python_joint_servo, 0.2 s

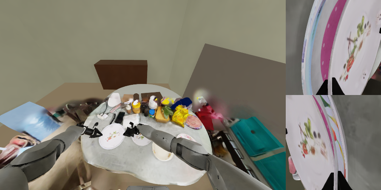R joints -40 -6 79 51 -116 -34 -4, 521 253 43, 0 81 -59, -1 -59 -81, 4. L joints 45 48 -88 -28 68 42 81, 510 483 46, -1 -80 -60, 0 -60 80, 5. Torso joints -143. Base. Camera 155 59 880, 77 0 -64, 1 -100 0
right.servo_j([-0.697, -0.107, 1.375, 0.899, -2.026, -0.600, -0.068])
right.gripper.move(0.004)
left.servo_j([0.784, 0.843, -1.536, -0.494, 1.191, 0.736, 1.421])
left.gripper.move(0.005)
torso.move(-0.143)
base.move(0.000, 0.000, 0.000)

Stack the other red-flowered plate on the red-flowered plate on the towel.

right.servo_j([-0.707, -0.108, 1.390, 0.906, -2.034, -0.600, -0.061])
right.gripper.move(0.000)
left.servo_j([0.786, 0.849, -1.532, -0.511, 1.196, 0.745, 1.416])
left.gripper.move(0.000)
